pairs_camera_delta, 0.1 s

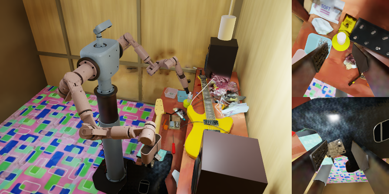R 36 386 1271, 5 75 66, -57 56 -60, 51. L 349 -54 1858, 38 72 58, 17 56 -81, 52. Camera 1170, 0 -83 -56

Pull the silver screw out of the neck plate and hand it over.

R: position x=+0 y=+6 z=+6 rotation rx=-0.3 ry=-0.3 rz=+0.6 grip=-21 | L: position x=+0 y=+0 z=+0 grip=+1
